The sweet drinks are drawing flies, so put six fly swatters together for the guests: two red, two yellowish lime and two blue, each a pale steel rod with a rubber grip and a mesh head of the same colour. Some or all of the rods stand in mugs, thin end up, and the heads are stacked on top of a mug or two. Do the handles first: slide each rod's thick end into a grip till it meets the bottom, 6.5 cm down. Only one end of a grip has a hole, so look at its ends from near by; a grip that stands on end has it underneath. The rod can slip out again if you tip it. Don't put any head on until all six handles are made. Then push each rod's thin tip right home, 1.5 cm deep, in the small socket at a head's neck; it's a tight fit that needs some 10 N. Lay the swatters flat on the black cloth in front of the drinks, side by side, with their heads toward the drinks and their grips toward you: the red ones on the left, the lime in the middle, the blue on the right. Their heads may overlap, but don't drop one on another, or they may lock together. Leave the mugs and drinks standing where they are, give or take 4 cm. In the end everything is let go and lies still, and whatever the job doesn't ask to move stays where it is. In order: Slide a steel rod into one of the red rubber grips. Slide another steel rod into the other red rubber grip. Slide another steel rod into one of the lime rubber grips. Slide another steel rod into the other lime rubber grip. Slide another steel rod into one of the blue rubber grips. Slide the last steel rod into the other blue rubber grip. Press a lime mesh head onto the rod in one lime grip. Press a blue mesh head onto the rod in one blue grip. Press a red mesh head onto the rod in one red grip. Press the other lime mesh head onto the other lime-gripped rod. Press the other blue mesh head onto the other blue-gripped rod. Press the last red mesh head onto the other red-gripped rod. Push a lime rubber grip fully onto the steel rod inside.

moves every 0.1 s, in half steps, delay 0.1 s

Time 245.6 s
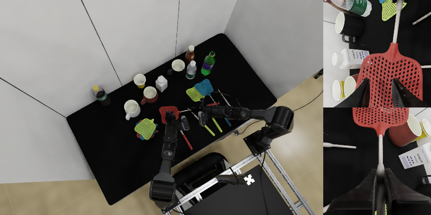C573 R535802339421556525480438576008 L505796331499566575533571438025

L410486486467448507500
L406486487457446501500
L422506485444454484500
L440526483434462470500
L465538486437478450500
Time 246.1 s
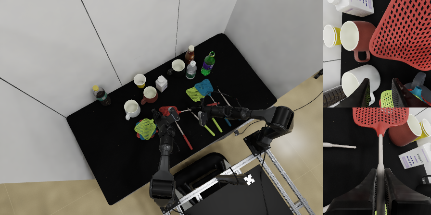C573 R535802339421556525480438576008 L486795329478586547557550435025

L481544490442486437500
L492548494458494434500
L496550499471496437500
L500546500486500460500
L505540503494502479500
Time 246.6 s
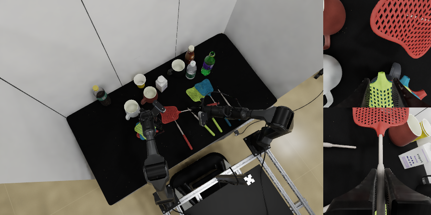C573 R535802339421556525480438576008 L481805327513597519574503433025

R509500502 L507524504500502494500
R518500504 L505514505
R531504500491510504492 L502508506
R537506501482520509492 L502506508
R526510497469534516492 L502506508
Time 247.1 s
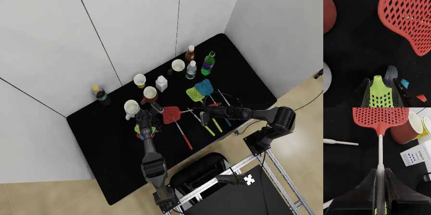C573 R540803338422557525483441579008 L482807327516597518574500433025

R512512497460544523492 L502504508
R495514497457552526492 L502504506
R485518498457554524492 L503504503
R482526501458556521492
R480532503459558519492
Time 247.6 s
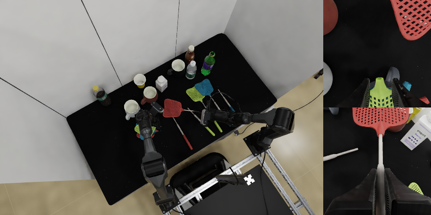C573 R540806337424554536520467592008 L482808328516597519574501433025

R476536502463560518492
R473536501465564517492
R474546496467566517492
R477552492469568514492
R481564484472570511492
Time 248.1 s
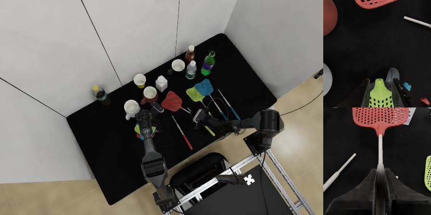C573 R535813336435556551557491582008 L482808328516597519574501433025

R483572475474570511492
R490576476479558507492
R493576479485546506492
R497564488492528502492
R497552497496514501492
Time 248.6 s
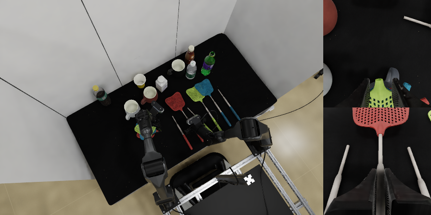C573 R532828331456562565585507552008 L482808328516597519574501433025

R498536501
R496524501
R494514502
R496510501
R496508501502500499519
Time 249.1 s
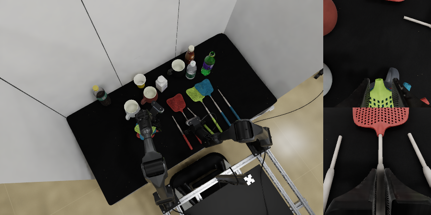C573 R533832331457562565586507550008 L482808328516597519574501433025

R496508501502500499519
R496508501502500499515
R496506499
R498504499
hold
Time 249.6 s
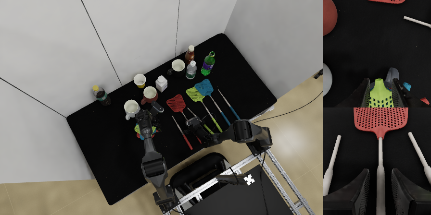C573 R532833331457562566587507549026 L482808328516597519574501433025

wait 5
R500492500
R501482502
R510460506499494498500
R517440508497488497500
R555452513495476489500
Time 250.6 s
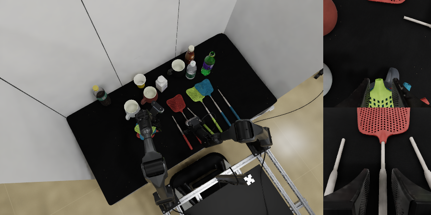C573 R532829331455561565585507552026 L482808328516597519574501433025

R587474515492464484500
R593504517494470483500
R582520514495480489500
R551528507497490495500
R527530501
